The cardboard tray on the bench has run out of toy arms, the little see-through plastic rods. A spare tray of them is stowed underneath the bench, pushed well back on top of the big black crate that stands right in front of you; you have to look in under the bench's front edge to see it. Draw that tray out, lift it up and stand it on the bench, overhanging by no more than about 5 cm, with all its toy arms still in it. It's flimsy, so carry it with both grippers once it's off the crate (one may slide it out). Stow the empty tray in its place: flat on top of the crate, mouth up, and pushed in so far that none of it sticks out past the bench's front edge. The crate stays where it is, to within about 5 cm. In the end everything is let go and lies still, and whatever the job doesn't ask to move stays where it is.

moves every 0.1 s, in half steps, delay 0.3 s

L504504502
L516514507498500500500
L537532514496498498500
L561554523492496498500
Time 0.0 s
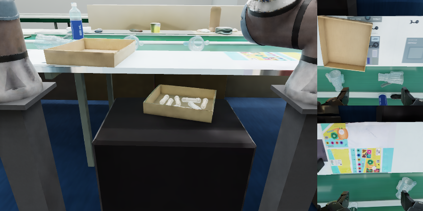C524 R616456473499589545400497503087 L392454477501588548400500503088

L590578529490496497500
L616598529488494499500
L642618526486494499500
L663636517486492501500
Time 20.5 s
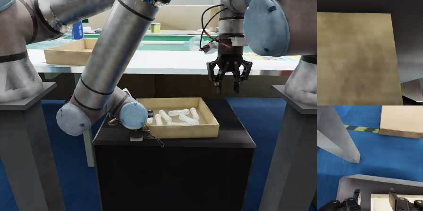C524 R555570419502599485401501490052 L476607458493543590400500492009

R482540497 L485496453
R486532497 L488496461
R486534497 L488498461
R484534497 L488498461
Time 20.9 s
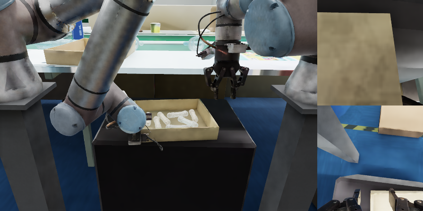C524 R553574419502599485401501490052 L475607452492543590400500491009

R482536499 L486498459
R482538499 L486498457
R480540501 L485498455
R480540501 L485498455
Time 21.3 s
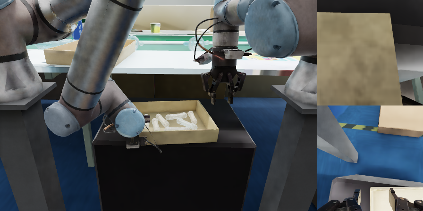C524 R551579418502599485401501490052 L473607448491543590400500490009

R482538501 L485498455
R484530501 L488498465
R486528501 L488498467
R486526501 L490498471
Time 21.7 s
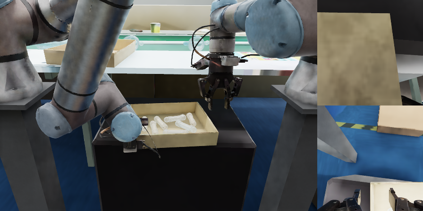C524 R549583418502599485401501490052 L472607442491543590400500490009

R488526501 L490498471
R488524501 L490498472
R488522501 L493498474
R488520503 L493498476
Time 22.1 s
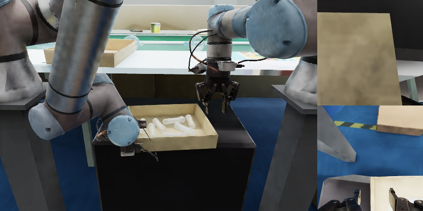C524 R547587418502599485401501490052 L470608438491543590400500490009

R490518503 L493498478
R490518503 L493498480
R492516500 L493498480
R492514500 L495498482
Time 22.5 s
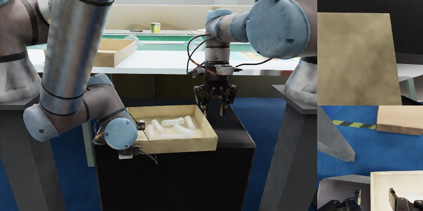C524 R546590418502599485401501490052 L470608435491543590400500490009

R492512500 L495498484
R492512500 L495498486
R494510502 L495498488
R494510502 L495498490
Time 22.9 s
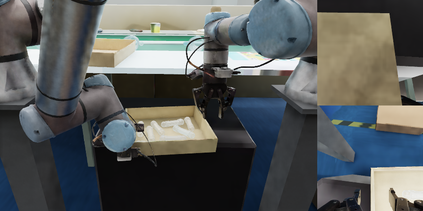C524 R545591418502599485401501490052 L469608432491543590400500490009

R494508502 L495498490
R494508500 L496498492
R496508500 L498498492
R496508500 L498498492
